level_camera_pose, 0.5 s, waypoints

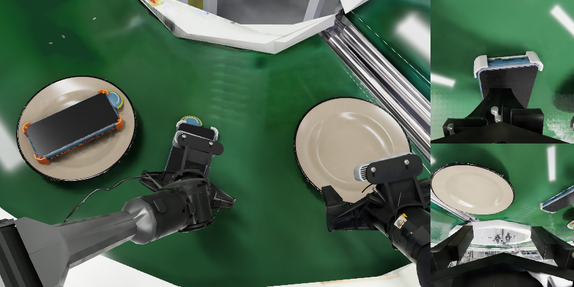R 240 679 236, -18 74 65, -96 1 -27, 83. L -30 824 285, -4 90 44, -96 -15 23, 0. Camera 871, 3 91 41, 100 -3 0
R560670309482574565404501473083 L493706321496590544404485523000

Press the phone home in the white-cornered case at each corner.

R560670309482574565404501473084 L493705320496590544404484524000
